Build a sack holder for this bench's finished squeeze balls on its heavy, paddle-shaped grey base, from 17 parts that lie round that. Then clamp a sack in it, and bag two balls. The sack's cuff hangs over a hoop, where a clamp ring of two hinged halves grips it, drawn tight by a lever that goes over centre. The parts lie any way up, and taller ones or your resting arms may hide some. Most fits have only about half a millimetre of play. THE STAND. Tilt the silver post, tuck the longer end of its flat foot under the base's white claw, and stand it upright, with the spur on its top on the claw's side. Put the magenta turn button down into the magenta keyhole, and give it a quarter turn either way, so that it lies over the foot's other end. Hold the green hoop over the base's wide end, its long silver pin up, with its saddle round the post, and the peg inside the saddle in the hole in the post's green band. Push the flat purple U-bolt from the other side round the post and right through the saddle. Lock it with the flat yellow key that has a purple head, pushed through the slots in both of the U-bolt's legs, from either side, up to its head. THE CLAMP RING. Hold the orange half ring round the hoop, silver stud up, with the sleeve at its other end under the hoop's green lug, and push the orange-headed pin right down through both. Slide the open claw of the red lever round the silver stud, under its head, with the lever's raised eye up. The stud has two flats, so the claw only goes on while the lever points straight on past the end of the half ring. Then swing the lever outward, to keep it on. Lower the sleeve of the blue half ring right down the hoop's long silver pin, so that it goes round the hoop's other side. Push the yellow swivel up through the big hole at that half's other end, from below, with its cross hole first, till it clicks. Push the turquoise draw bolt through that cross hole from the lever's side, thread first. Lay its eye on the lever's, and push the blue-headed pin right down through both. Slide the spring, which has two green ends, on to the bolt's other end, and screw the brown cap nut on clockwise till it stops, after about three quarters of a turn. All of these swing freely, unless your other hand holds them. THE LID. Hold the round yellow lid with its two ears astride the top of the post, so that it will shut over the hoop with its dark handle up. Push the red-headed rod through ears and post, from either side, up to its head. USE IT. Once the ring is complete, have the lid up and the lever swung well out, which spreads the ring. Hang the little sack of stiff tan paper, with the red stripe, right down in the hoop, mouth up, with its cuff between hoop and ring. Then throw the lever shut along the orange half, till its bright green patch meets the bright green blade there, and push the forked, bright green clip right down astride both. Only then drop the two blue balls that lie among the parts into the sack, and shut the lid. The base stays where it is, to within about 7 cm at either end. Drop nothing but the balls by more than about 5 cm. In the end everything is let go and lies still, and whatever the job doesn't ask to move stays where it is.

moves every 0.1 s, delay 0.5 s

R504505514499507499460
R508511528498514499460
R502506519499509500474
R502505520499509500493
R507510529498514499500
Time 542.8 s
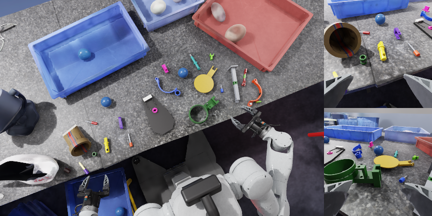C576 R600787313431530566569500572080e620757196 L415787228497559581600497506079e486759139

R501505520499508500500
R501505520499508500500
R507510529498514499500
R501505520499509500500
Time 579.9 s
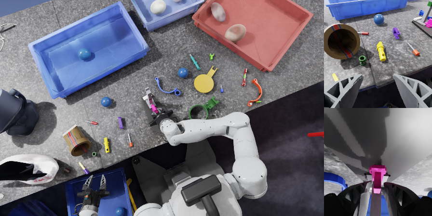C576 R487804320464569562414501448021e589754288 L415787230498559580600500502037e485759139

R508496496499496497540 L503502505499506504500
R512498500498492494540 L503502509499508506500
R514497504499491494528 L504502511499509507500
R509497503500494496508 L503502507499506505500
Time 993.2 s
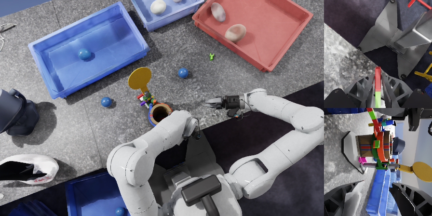C576 R554769321403526500474404506044e631687277 L530780281518598493453502412008e474665245

L501500514500482499493
L500500509500490499493
L499500509500490500493
L499500513501484500493
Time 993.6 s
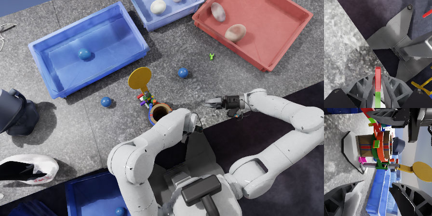C576 R554769321403526500474404506044e631687277 L533780288520598500482503402008e474666246

L499500509501489500493
L498500509500490500493
L497500513500484500493
L497501509500489500493
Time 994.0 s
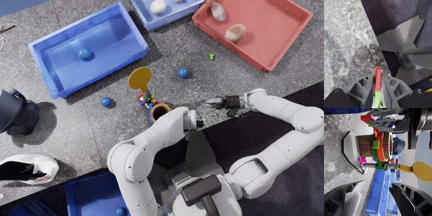C576 R554769321403526500474404506044e631687277 L533780292521598504502503400008e473668247

L496500509500490500493
L495500513501484500493
L496500509501489500493
L495500508500490500493
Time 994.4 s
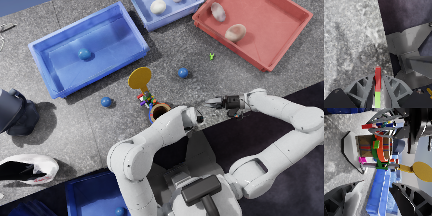C576 R554769321403526500474404506044e631687277 L533780296520598508519504402008e473669248

L493500511500485500493
L494501508500489500493
L494501507500491501493
L493500509500488501493e507496499
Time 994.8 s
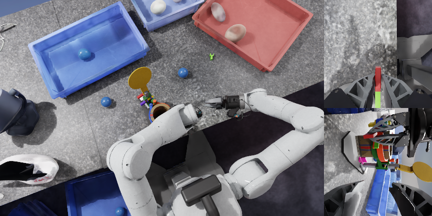C576 R554769321403526500474404506044e631687277 L532780300519597512537504407008e472670248

L493500509500488500493e508495499
L492500508501490501493
L492500507501490501493
L493501506500491500493
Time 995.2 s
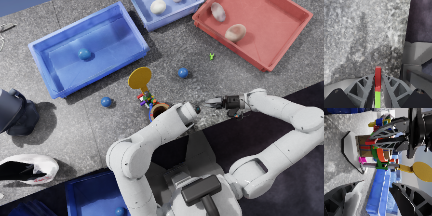C576 R554769321403526500474404506044e631687277 L530779303518597515551504414008e472671249

L493501505500492500493
L493500505500492501493
L493500505500493501493
L494501504500494501493
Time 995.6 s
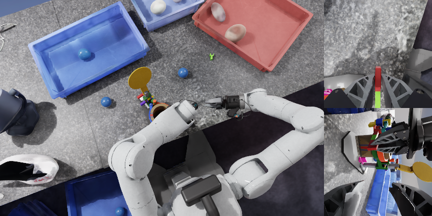C576 R554769321403526500474404506044e631687277 L528779307515597518566504425008e473669248

L494501504501494501493
L495501504501495500493
L494501503500495500493
L495500502500496501493e504497499
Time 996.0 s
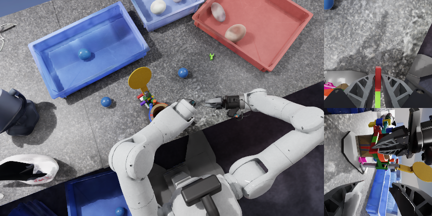C576 R554769321403526500474404506044e631687277 L526779308513597520574504433008e474669248

L495500502500496501493e505497499
L495501503500496501493
L495501503500495501493
L494500503501495501493
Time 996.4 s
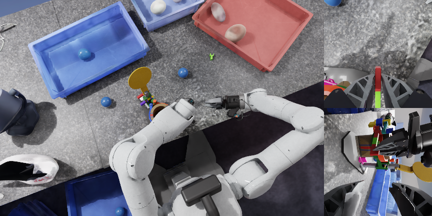C576 R554769321403526500474404506044e631687277 L525779310512597521580504440008e475669248

L494500503501495500493
L494501503500495500493
L494501503500495501493
L496500503500496501493
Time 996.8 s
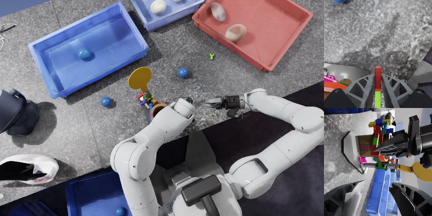C576 R554769321403526500474404506044e631687277 L524779311510597522583504445008e475668248

L497500502
L498500501
L498501501
L498501500
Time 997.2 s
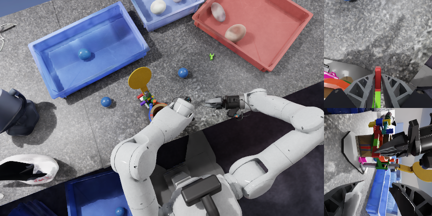C576 R554769321403526500474404506044e631687277 L522779311509597523587504451008e476668248

L498500501
L498500501
hold
hold
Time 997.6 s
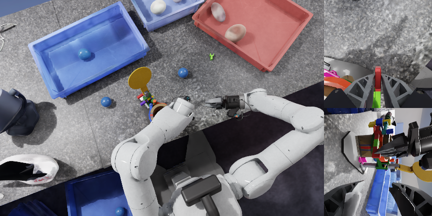C576 R554769321403526500474404506044e631687277 L522779312508597523588504452008e476668248

hold
hold
L500500500
L500500500500500500514
L500500500500500500511
L501500500500500500507
L504499499
L503499499
L503499499
L502499499
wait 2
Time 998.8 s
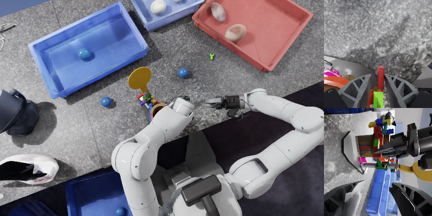C576 R554769321403526500474404506044e631687277 L521779312507597523588505453017e476668248

hold
R500501502499501501479 L500494499
R501503504498503502479 L499489497
R502504505497504502488 L499485497
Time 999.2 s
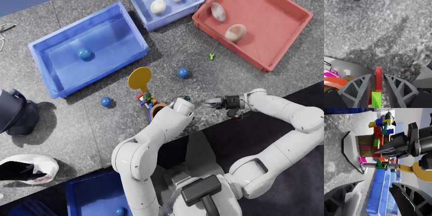C576 R554769321403526500474404506044e631687277 L522779312508597523588505453017e476668248

R502504504497504502500 L499485497
R502504505497504502500 L499485498
R502504505497503502500 L498485498500500499500
R502504505497503502500 L499485497
R502504504498504501500 L498487498
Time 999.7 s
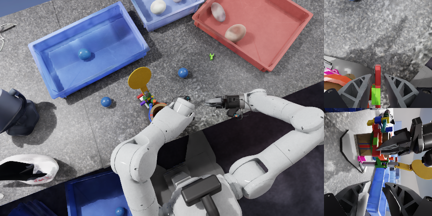C576 R554769322403524502476403509023e632688277 L522776311508597523588504453017e476666246

R502504504497504501500 L496489496500501498500
R501504504497503502500 L493490494500501496500
R502504504497504503500 L491490493500501495500
R503505505497504502500 L492490493500501495500
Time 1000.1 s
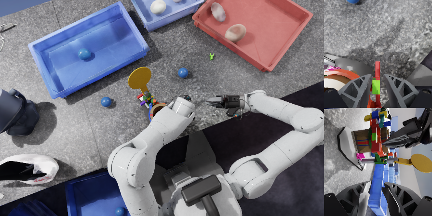C576 R554770324402521506479403513023e632691277 L521770310508597523588504453017e474663243

R502505505497504502500 L491490493500500496500e487494488
R502504505497504502500 L491490493499501496500e489494488
R502504504497504502500 L490490495500501496500
R501503503498503502500 L492493497500500497500
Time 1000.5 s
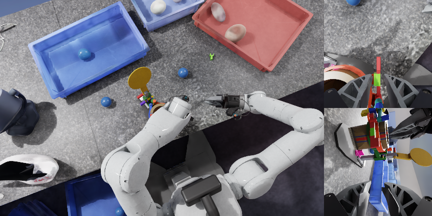C576 R555771327402519511484403518023e634693277 L519765307514596522587499451017e469660239

R501504503498503502500 L492495495500500497500
R502504504497503502500 L490495492500501496500
R502504505497503502500 L489494492500500496500
R502504505498504502500 L489493492499500496500e490497487
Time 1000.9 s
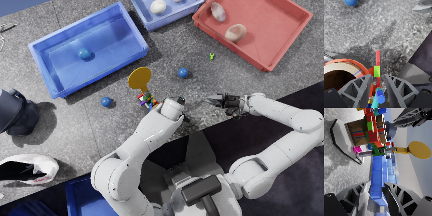C576 R556772329403516516488403523023e635696277 L516761305520595522586493450017e463659235

R502504504497504502500 L489493492499501496500e491496487
R502505504497504502500 L487493493500500497500
R502504505497504502500 L488494492500500496500
R503504504497503501500 L490495493500501496500
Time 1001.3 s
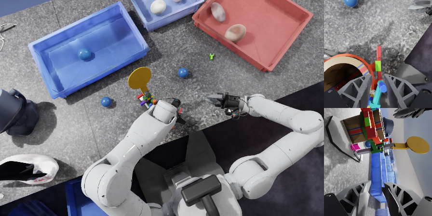C576 R556773330403514519491404526023e636698276 L513759302526594521586488450017e457659230

R502504504498503501500 L490495493499501496500
R502504504498504502500 L490494492499501496500e492498487
R502505504497504502500 L489494492500500496500e493497486
R502505504497504502500 L488494493500500497500
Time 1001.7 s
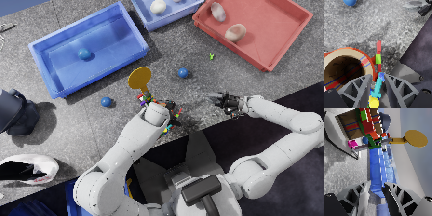C576 R557774332404512524496405530023e636701276 L509756299531593520584483449017e453658226

R502504505497504502500 L488493493500500496500
R503505504497503502500 L488493492500500496500
R502504504497503502500 L489494492500500496500
R502504504497504502500 L491495493499501496500e496499489
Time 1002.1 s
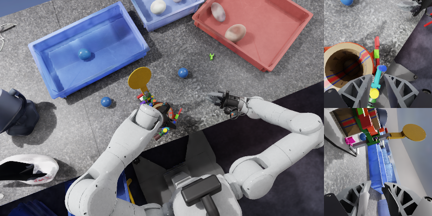C576 R557776334405510529500406534023e637703275 L505753295538591519582477448017e447659220

R503506507496506503500 L494498496e503495494
R504508510494508504500 L495500501
R504511510494509504500 L498500501
R502508505496505502500
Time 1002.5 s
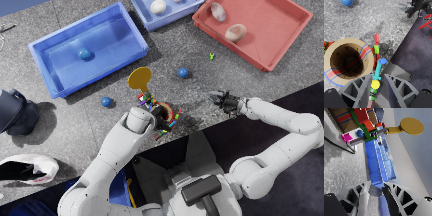C576 R558777337406508533505407537023e637705275 L501750292544588519580472447017e444659215

R502508504495504503500
R504507510494508505500
R504511510494509504500 Le507494500
R502508504496505502500 Le508493500
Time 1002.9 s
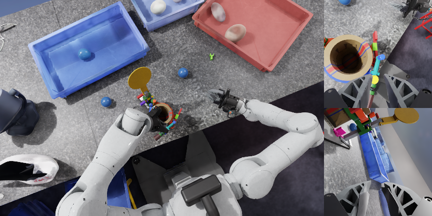C576 R559778341410505543515410542023e636706277 L500749291546587517579469447017e443659213

R501507505496504503500
R503507510494507505500
R503510510493508505500
R502507505496505502500
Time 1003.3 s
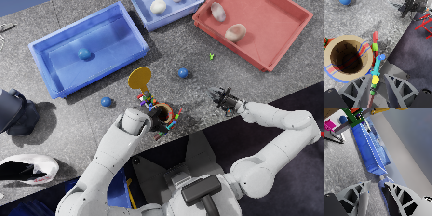C576 R561781345414503552525415546023e633707280 L500749291546587517579469447017e443658213

R502507505496505502500
R503508510494508504500
R502509509493508505500
R502509509493508506500 Le506495500
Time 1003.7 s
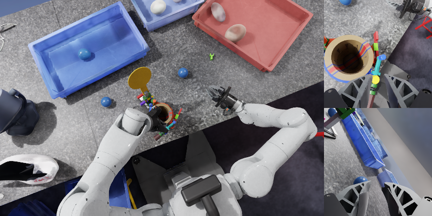C576 R562783349420502559535420549023e631709283 L500749291545588517579470447017e445657213

R502509510493509506500 Le506495500
R501510510494509505500
R502509509494508505500
R502509509493508505500
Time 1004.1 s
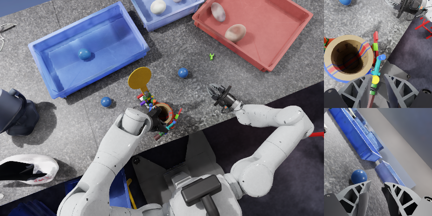C576 R564786353426503567543426551023e629710285 L500749291545587517579470447017e445657213

R502509510493508505500
R501508510493508506500
R501509510493509505500
R501509510494509505500
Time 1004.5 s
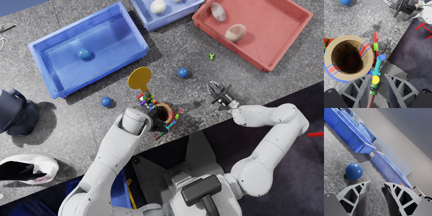C576 R565789358436503577556434550023e625712288 L500749291545587517579470447017e446656213

R500509509494508505500e499507500
R502509509493508505500e500506499
R505508511493509506500
R502508511494509506500 Le505496500
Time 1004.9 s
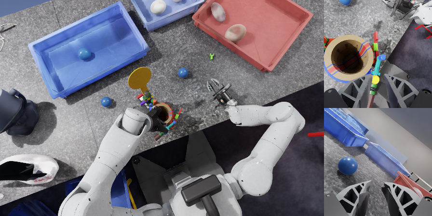C576 R567792364447506584568444547023e623713289 L500749291545587517579470447017e446656213

R501507511494509505500 Le505496500
R501508511494508505500
R502508511494508505500
R502508511494508505500e499505500
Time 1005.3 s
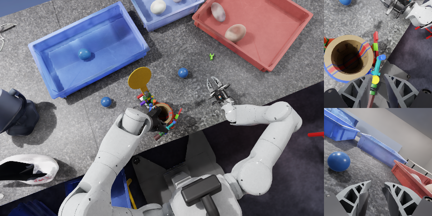C576 R568795368457511590578454543023e621715291 L500749291545587517579470447017e447656213

R502507511494509505500e499506500
R504507512494509505500
R503508512493509505500
R502508512494509505500
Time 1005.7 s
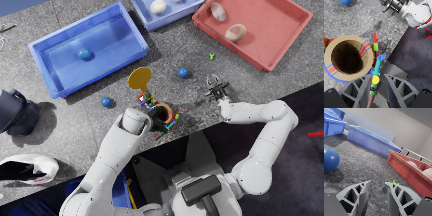C576 R569798372467516593586463536023e619716292 L500749291545587517579470447017e448655213

R501507511494508506500
R502508511494508505500
R503507512494509505500
R502507512494509505500
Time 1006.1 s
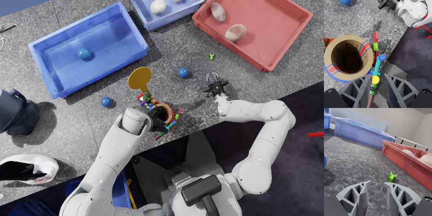C576 R571802378480524595593474526023e617718293 L500749291545587517579470447017e448655213

R502507512494509505500
R502507511494508505500
R500504507496505503500
R501504506497504503500
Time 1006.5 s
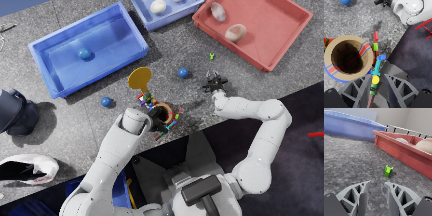C576 R573805383491531595598484515023e615719294 L500749291545587517579470447017e448655213

R502506507496505503500
R503506508496506503500
R501505508496506503500
R501504506497504503500
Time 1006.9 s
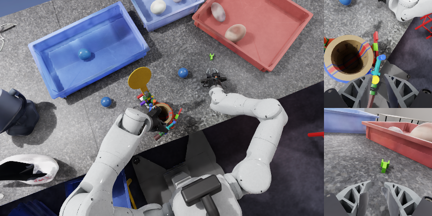C576 R573807387499538593599491505023e612720295 L500749291545587517579470447017e448655213

R500503505498503502500
R502505504498502501500
R500504504499501501500
R502504504499502500500
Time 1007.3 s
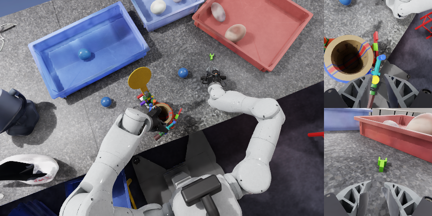C576 R575809390505543590600496497023e610721296 L500749291545587517579470447017e448655213

R501504504498502500500
R500503503
R501503503499501501500
R501504503
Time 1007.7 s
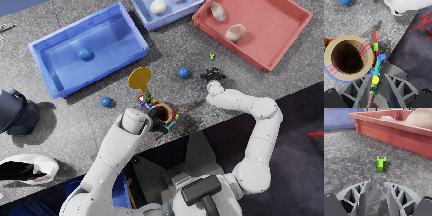C576 R575810392506545589600498494023e609722297 L500749291545587517579470447017e448655213

R501504503499501501500
R501504502
R501504503499501501500
R501504503499502501500
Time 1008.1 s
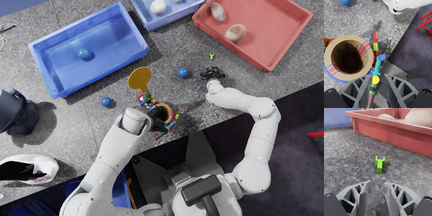C576 R575811394508547588600499492023e607723297 L500749291545587517579470447017e448655213

R500503503
R500503502498501500500
R501503502
R500502502
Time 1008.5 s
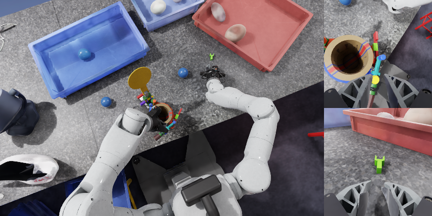C576 R575812396509548588600500490023e606723297 L500749291545587517579470447017e448655213

hold
R500502499
hold
hold
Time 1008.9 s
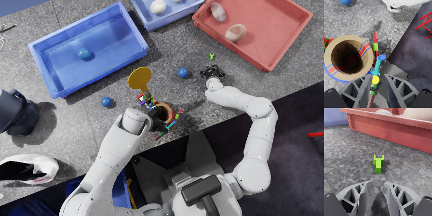C576 R576812397510549587599500488023e605724298 L500749291545587517579470447017e448655213

R502502508
R504502517500500501500
R504500514
R503503510
R501506510
R502506510
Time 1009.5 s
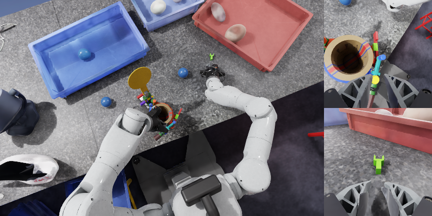C576 R575813398510549586599500489023e604725298 L500749291545587517579470447017e448655213

R502505508
R501503505
R501503504
R501503504
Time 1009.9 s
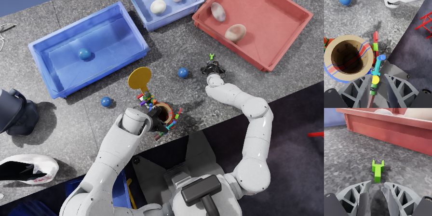C576 R577814404509549587599501489023e601727298 L500749291545587517579470447017e448655213

R501503503
R500502504
R500502504
R501502504
